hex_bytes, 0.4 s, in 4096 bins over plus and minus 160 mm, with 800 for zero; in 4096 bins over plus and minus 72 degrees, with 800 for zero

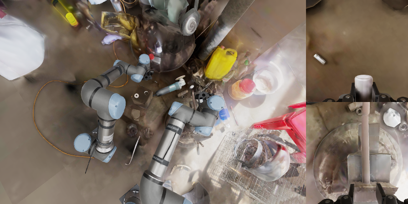R 294 1019 167, 0 100 0, 99 0 10, 36. L -59 1290 541, 0 100 0, -99 0 -11, 26. Camera 1352, 0 97 23, 100 0 0

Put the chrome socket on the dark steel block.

4046F76E27FF8058036E3A558CD31C800800800FFD
